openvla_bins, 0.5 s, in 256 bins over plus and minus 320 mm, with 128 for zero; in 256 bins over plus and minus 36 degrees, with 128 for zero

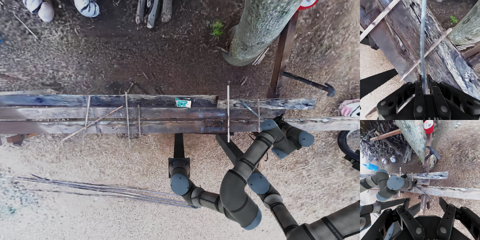R 822 161 805, -39 -49 78, 92 -20 33, 88. L 602 15 1136, -12 -28 95, 56 -81 -17, 18. Camera 1147, 1 21 -98

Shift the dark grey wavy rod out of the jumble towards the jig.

128 128 128 128 128 128 255 128 130 118 128 128 128 0
